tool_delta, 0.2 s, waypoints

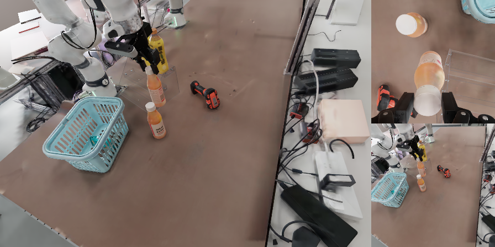R -193 428 682, 8 98 16, -88 -1 48, 39. Camera 718, -8 75 65, 99 11 0

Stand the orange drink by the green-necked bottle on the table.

R507493556501500500461
